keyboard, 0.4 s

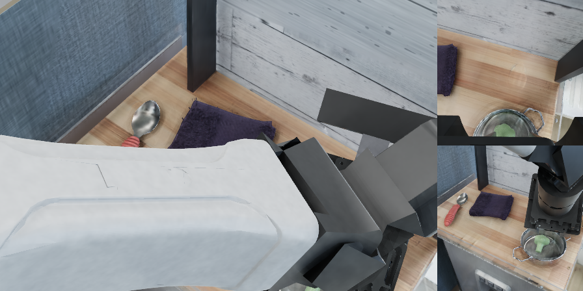R 111 536 254, 24 80 55, 93 -2 -37, 44. Camera 588, 0 81 58, 100 0 0

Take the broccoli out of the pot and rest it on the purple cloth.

> d2 f11 w5 x1
